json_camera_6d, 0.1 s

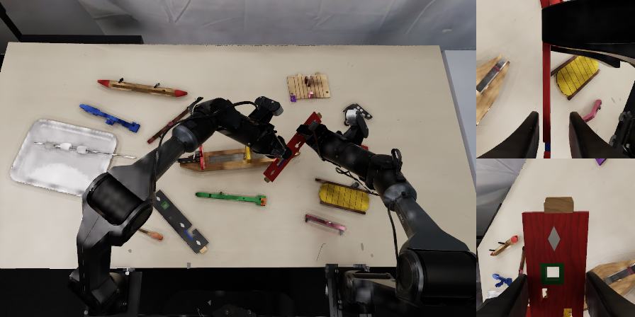R 170 -58 853, -55 -39 74, 55 50 67, 43. L 109 -18 837, 70 32 64, 52 38 -76, 20. Camera 933, 2 -34 -94
{"right": {"position": [0.170, -0.058, 0.853], "rotation": [0.631, -0.772, 0.067, 0.545, 0.504, 0.670], "gripper": 0.043}, "left": {"position": [0.109, -0.018, 0.837], "rotation": [0.487, -0.867, -0.101, 0.520, 0.382, -0.764], "gripper": 0.020}}

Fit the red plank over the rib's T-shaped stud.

{"right": {"position": [0.170, -0.058, 0.853], "rotation": [0.631, -0.773, 0.066, 0.545, 0.502, 0.672], "gripper": 0.000}, "left": {"position": [0.114, -0.020, 0.844], "rotation": [0.473, -0.874, -0.106, 0.529, 0.379, -0.759], "gripper": 0.021}}
